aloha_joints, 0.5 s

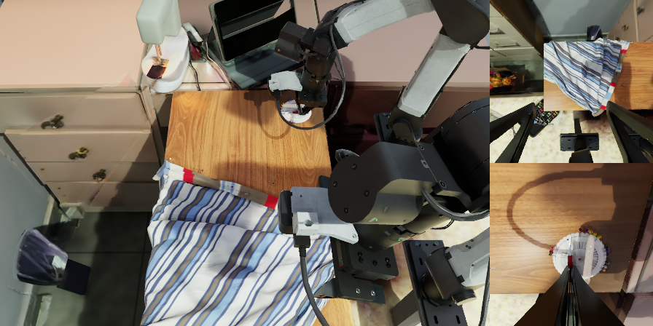R joints -27 85 43 -41 -3 -27, 223 -275 21, 12 0 -99, 0 -100 0, 6. L joints 13 77 98 -84 7 10, 274 212 307, 47 -1 -88, 1 -100 1, 98. Camera 368 405 797, 0 -56 -83, -100 0 0
[0.221, 1.336, 1.709, -1.462, 0.115, 0.180, 1.00, -0.480, 1.489, 0.748, -0.719, -0.060, -0.479, 0.06]

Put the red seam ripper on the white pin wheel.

[0.221, 1.336, 1.709, -1.462, 0.115, 0.180, 1.00, -0.480, 1.480, 0.758, -0.736, -0.062, -0.478, 0.18]
